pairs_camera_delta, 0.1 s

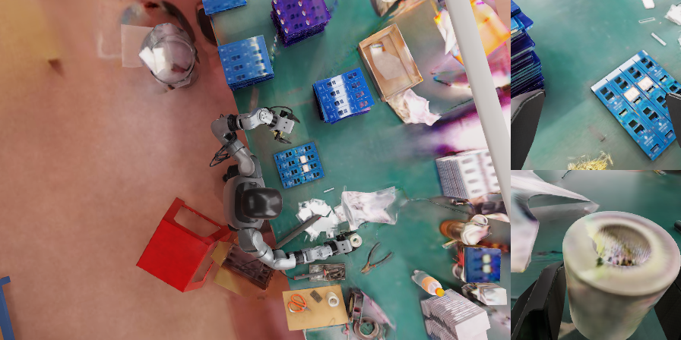R 433 297 1946, 92 -29 26, 31 95 -4, 50. L 149 -148 1778, 76 33 56, -39 92 0, 82. Camera 2019, -4 -1 -100

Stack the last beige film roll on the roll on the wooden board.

R: position x=-1 y=+4 z=-18 rotation rx=+1.0 ry=+0.0 rz=+1.1 grip=-42 | L: position x=+0 y=+0 z=+0
